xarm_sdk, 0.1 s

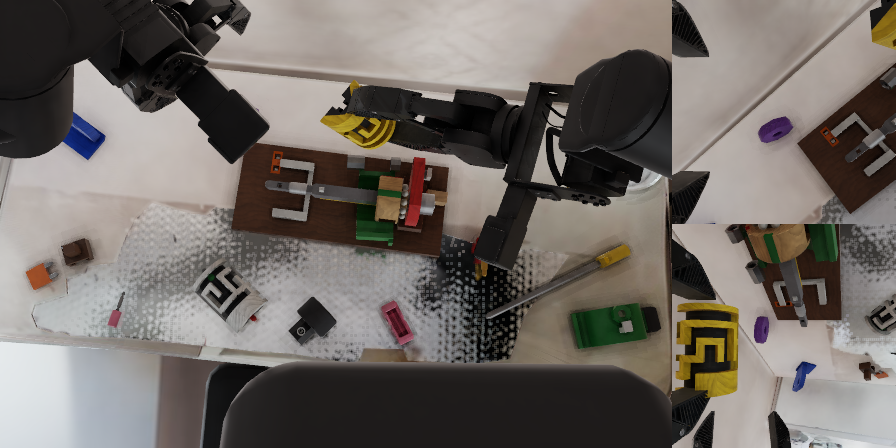R 402 27 168, 23 82 -52, 0 53 85, 80. L 448 210 173, 33 -2 -94, -70 67 -26, 98. Camera 135 36 855, 21 2 -98, 9 -100 0
right.set_servo_cartesian([401.5, 27.4, 168.3, 121.5, 7.0, 168.3])
right.set_gripper_position(626)
left.set_servo_cartesian([447.6, 210.5, 172.6, -164.5, 12.0, -130.4])
left.set_gripper_position(769)

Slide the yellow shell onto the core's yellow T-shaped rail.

right.set_servo_cartesian([399.4, 28.2, 169.0, 122.2, 12.0, 174.8])
right.set_gripper_position(296)
left.set_servo_cartesian([447.7, 210.6, 172.7, -164.5, 12.0, -130.4])
left.set_gripper_position(764)
